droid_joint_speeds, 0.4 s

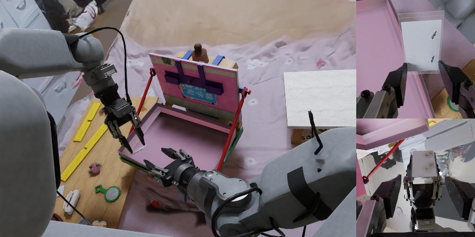R joints -131 -50 63 141 -91 -33 -35, 355 71 282, 55 79 -28, -77 60 19, 57. L joints 115 67 -52 -81 -75 -27 77, 402 148 249, -44 -34 -83, -78 60 18, 38. Camera 1 -193 860, 61 29 -74, 19 -96 -22

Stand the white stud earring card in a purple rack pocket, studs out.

[-0.20, 0.16, 0.18, -0.01, -0.13, 0.20, 0.00, 0.43, 0.00, 0.00, 0.00, 0.00, 0.00, 0.00, 0.00, 1.00]
